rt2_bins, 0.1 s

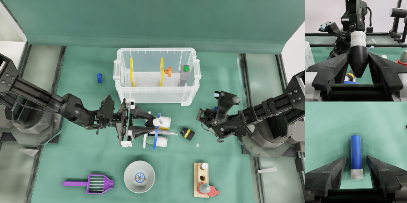R 63 -269 15, 55 -16 -82, -28 -96 0, 35. L -52 -9 222, 1 -100 2, -100 -1 0, 25. Camera -281 -12 924, 40 1 -92, 5 -100 1

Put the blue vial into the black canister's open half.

0 128 128 128 128 128 128 131 128 128 128 128 128 128 255
